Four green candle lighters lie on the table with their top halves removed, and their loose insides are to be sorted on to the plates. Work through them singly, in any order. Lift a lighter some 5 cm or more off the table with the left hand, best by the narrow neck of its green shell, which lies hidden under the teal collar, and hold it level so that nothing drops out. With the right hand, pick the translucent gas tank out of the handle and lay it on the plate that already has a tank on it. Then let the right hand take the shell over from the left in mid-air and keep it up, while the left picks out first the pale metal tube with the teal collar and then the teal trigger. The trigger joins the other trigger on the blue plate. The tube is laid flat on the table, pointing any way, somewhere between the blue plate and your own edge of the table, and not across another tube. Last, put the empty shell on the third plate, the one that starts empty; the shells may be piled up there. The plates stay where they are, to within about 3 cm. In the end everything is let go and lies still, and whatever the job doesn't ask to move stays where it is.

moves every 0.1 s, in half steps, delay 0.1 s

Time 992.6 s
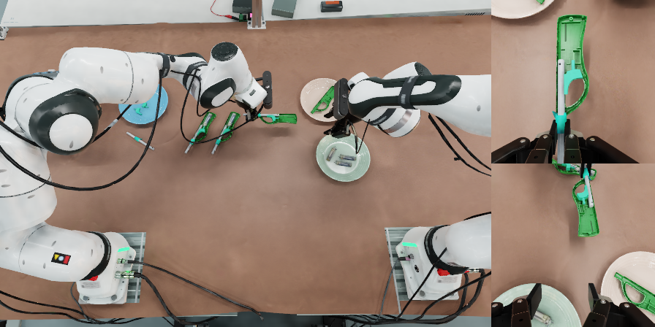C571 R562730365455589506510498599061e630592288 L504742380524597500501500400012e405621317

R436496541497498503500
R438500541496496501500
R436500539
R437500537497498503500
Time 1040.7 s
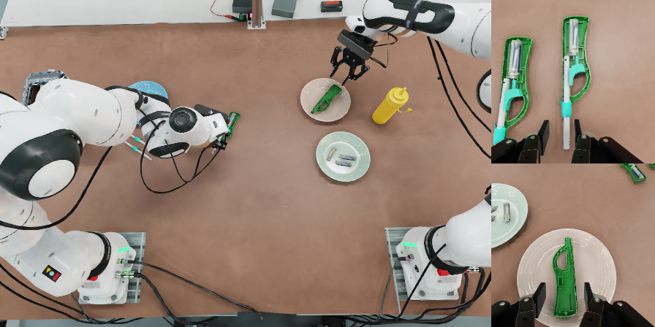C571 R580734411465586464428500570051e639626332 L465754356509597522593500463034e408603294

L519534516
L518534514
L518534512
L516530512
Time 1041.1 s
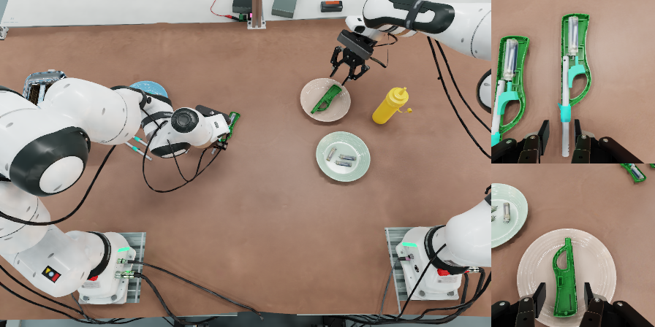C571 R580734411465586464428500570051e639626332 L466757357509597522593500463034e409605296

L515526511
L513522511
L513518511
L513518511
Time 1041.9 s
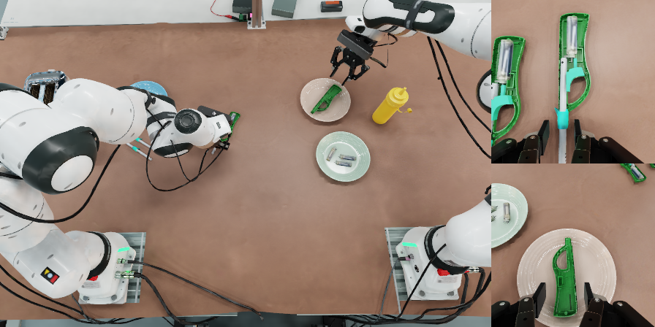C571 R580734411465586464428500570051e639626332 L467760358509597522593500464034e412607298

hold
hold
L496496499
L498496499
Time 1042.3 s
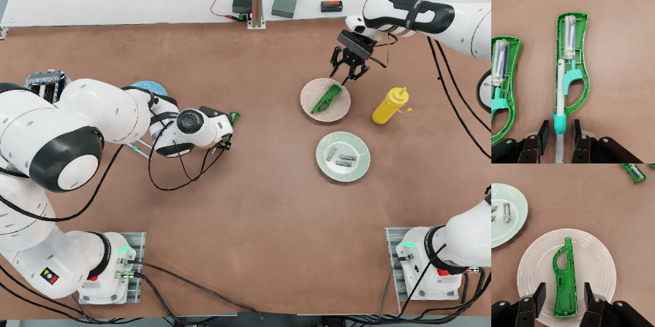C571 R580734411465586464428500570051e639626332 L468761358508597522593500464034e413608298

L497496497
L497496497
L497496497
L497496497
L497496497
L497496497
L497496497
L497496497
L497496497
L497496497
L498496499
L499496498
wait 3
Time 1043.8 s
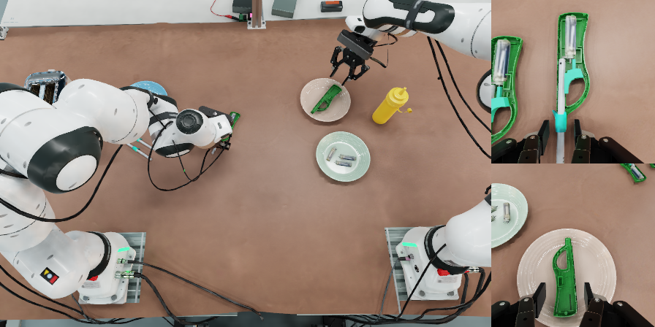C571 R580734411465586464428500570051e639626332 L468760358509597522593500464034e413607298

hold
hold
L500502500500500500478
L500502500500500500478
L500502500500500500478
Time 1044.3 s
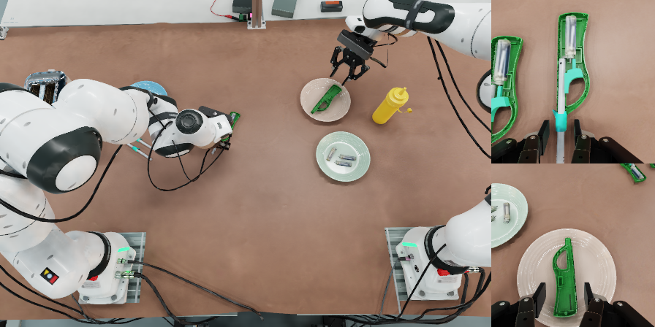C571 R580734411465586464428500570051e639626332 L468760358509597522593500464027e413607298

L500502500500500500492
hold
hold
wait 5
L501502502500500500487
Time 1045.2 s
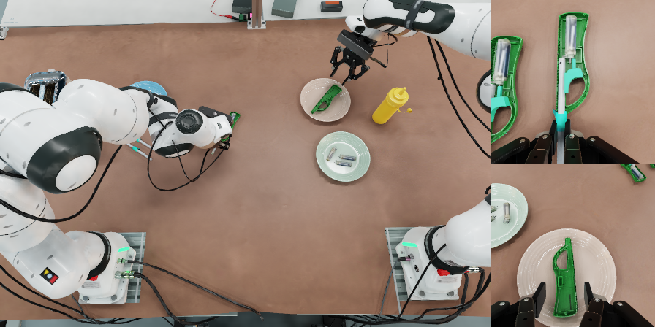C571 R580734411465586464428500570051e639626332 L468760358509597522593500464012e413607298

L501502502500500500487
L501502502500500500487
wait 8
L501492502
L503482503
L506468509
L510454516
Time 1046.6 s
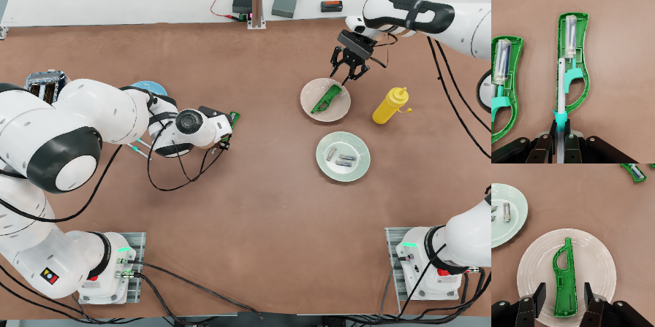C571 R580734411465586464428500570051e639626332 L468760358509597522593500464012e412607298

L514444523500516500490
L518440528501532502490
L519444532499544502490
L520450536499548502490
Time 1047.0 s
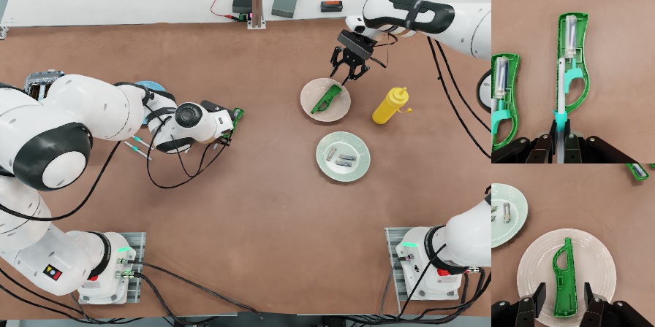C571 R580734411465586464428500570051e639626332 L470755361512597522590499456012e408606299

L522456538499550502490
L525462539499552502490
L530468538499552502490
L535474538496552501490
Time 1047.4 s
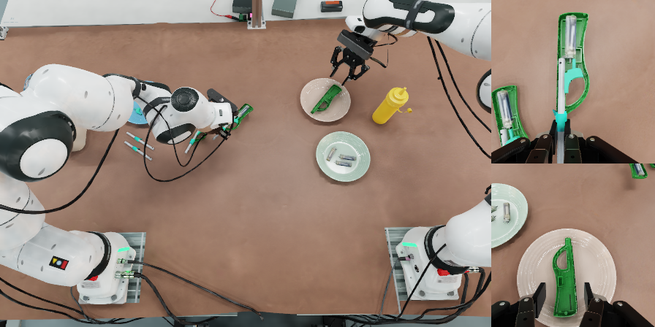C571 R580734411465586464428500570051e639626332 L472749367516597520576501435012e401605302

L539482539496552499490
L544486542496554499490
R490482492501508498478 L545490544495554497490
R479464485501516496478 L547490544493552498490
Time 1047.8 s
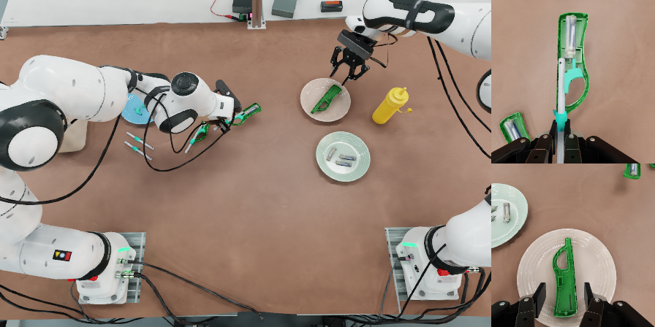C571 R580734411465586464428500570051e639625332 L475745373519597516556503417012e397607306

R457456468503526495478 L547490539493548498490
R434454453502532493493 L545490538493546498490
R432462443502532493500 L543490530493538496490
R426472437502534491500 L540488527493536496490
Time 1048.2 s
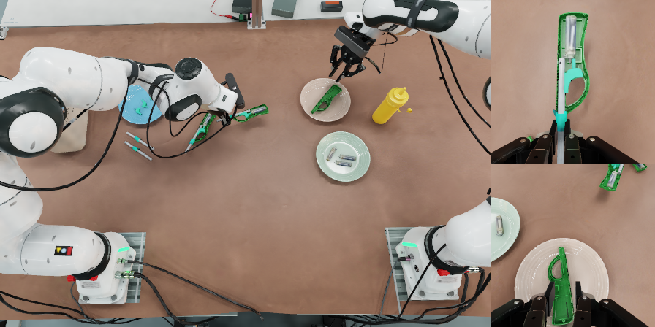C571 R574729409462587468435500576029e638620328 L479745379521597511535503406012e394612312

R426482437504538491500 L538488527495534495490
R424486437504540493500 L538486527495536495490
R446492450502532493500 L532488521495528495490
R444494451502530493500 L532488519493526496490
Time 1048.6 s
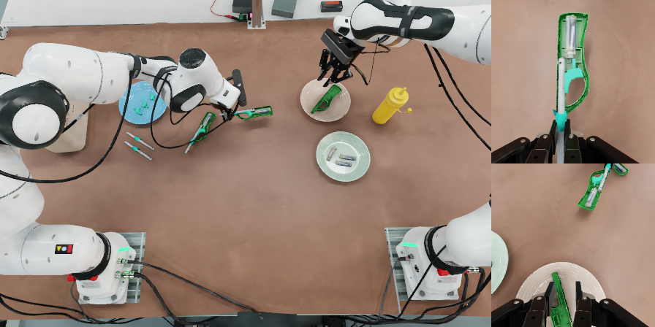C571 R562725402461588475448501585030e635612321 L482744383522597507519503402012e392615316

R440496454502534493500 L532488519493528496490
R427498451503538495500 L532486521495530497490
R439498458503530495500 L530486519495524495490
R437500456503530495500 L524488512495516495490
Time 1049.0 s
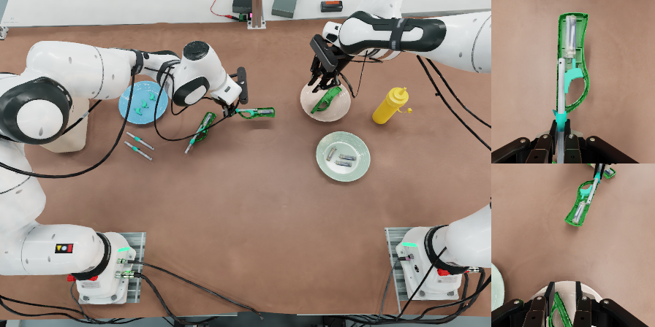C571 R553724396460590481460502592030e631608316 L484744386522597504507502400012e392619319

R434502459503534495500 L520488505495510495490
R425504458503538495500 L515488500495506495490
R439504464503530497500 L514486498495506497490
R437506465503530497500 L512486499495504497490
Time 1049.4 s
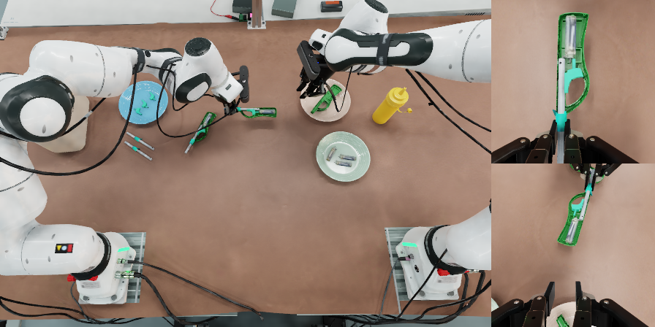C571 R542725390460591487474502596030e627606313 L485744387523597502503501400012e392621320

R441508472503532495500 L508490500
R443510478503532495500 L506496498
R449512480503528495500
R468510488505520495500 L501504496
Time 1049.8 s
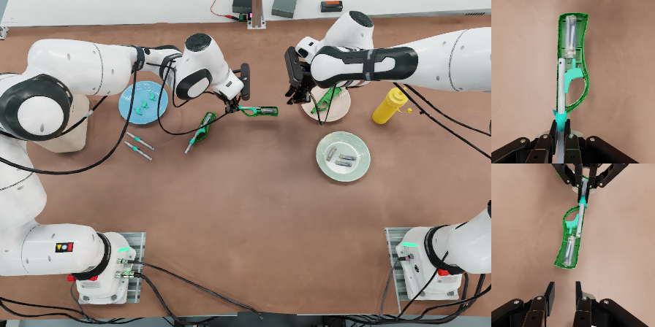C571 R532726386460591493487502599030e623606311 L487742387524597500501500400012e391621321

R476514496505516495500
R482516503505516495500
R483518505505514495500
R483518505503512497500
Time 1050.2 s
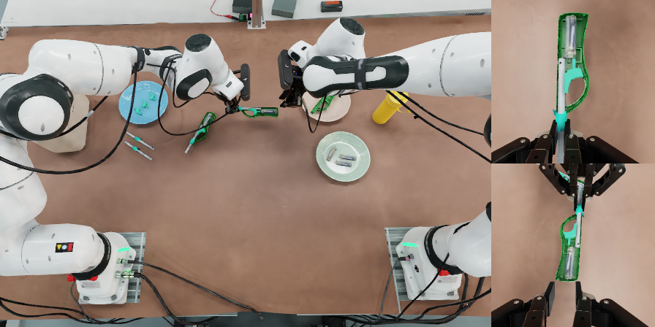C571 R527726384461592496495502600030e620606309 L487743387524597499501499400012e391621321

R480520503503512497500
R481520505503512497500
R479520506503512497500
R479520506503510497500
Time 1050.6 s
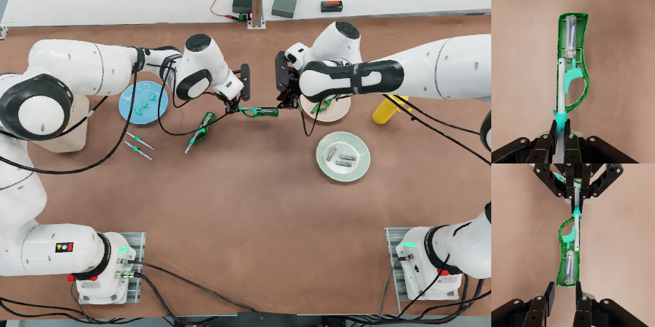C571 R525727383461592497499502600030e618607309 L487743387524597499501499400012e391621321

R484516508503508497500
R488514509503506497500
R491512513503504497500
R491510513504504499500
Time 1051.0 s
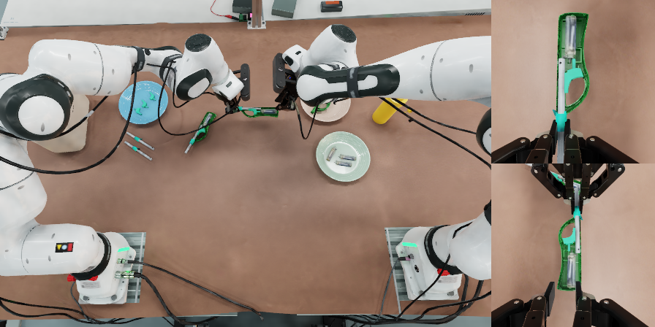C571 R524728383462593498501502600030e617607309 L487743387524597499501499400012e391621321

R491510513504504499500
R491510513
R490510511
R492506508
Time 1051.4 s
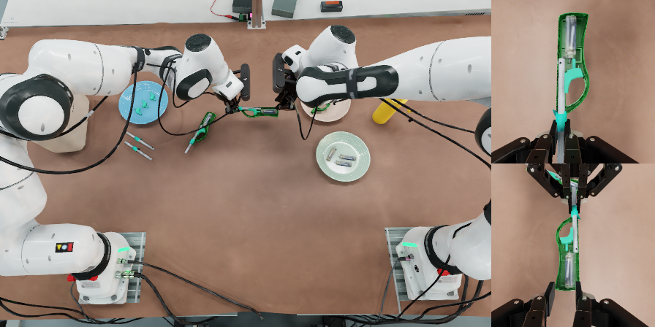C571 R523729383462593500502501600030e617607309 L487743387524597499501499400012e391621321

R493504506
R497500503
hold
hold
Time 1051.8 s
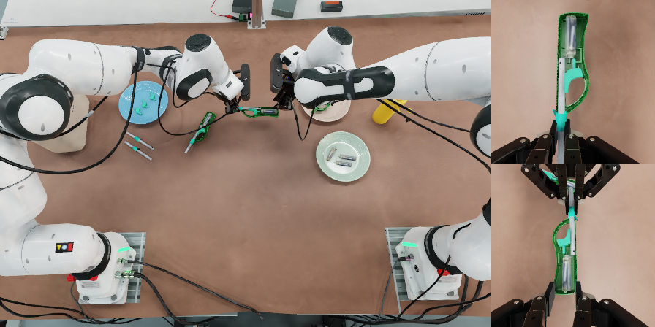C571 R522730384462593500503501600030e616608310 L487743387524597499501499400012e391621321

R502498499
R503498497
R503498497
R503498497
R503498497
R503498497
R503498497
R503498497
R503498497
R503498497
R503498497
R503498497
R503498497
R503498497
R503498497
R495512497
R487524497499502498500
R479536497
R473542501
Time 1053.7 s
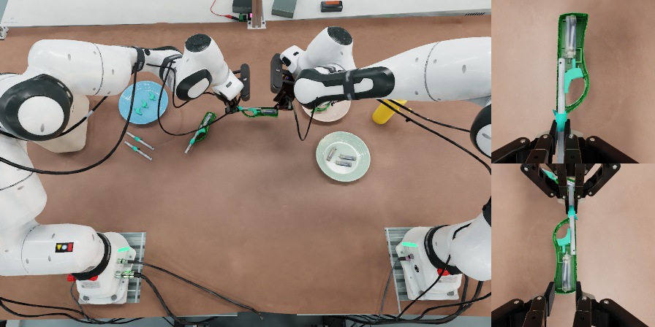C571 R522731384463593500503501600030e615609310 L487743387524597500501499400012e391621321

R474540505
R475540508
R476536512
R477532514
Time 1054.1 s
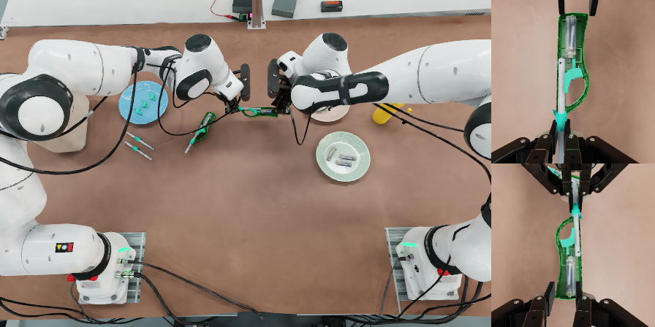C571 R521734382464593500503501600030e614610311 L487743387524597500501499400012e391621321

R475532517
R475532517
R475528517
R477528516
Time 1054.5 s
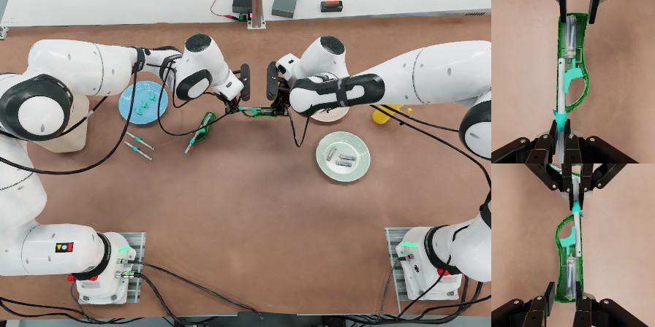C571 R520737382464593500503501600030e613611312 L487743387524597500501499400012e391621321

R477526516
R479522516
R479518516
R480516518
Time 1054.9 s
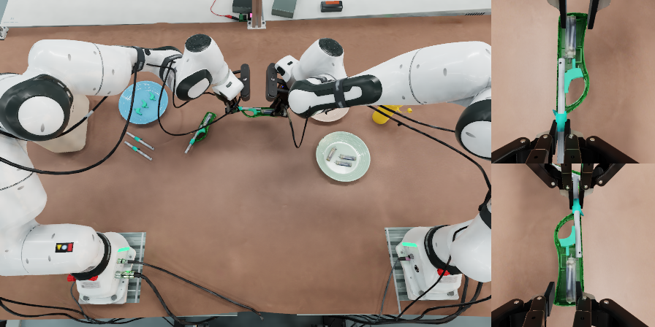C571 R520739382464593500503501600030e612613313 L487743387524597500501499400012e391621321

R482514517
R481514515
R483514513
R488512509
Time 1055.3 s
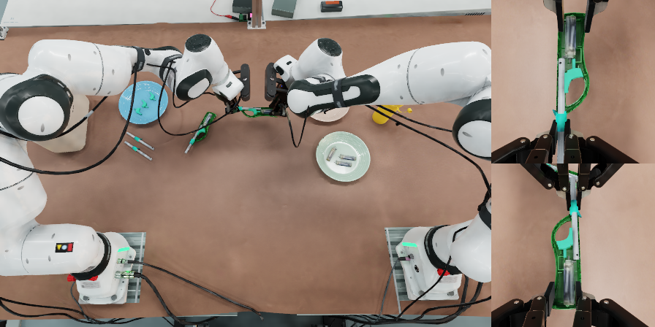C571 R519740383463593501503501600030e612614314 L487743387524597500501499400012e391621321

R493506506
hold
hold
R503496497
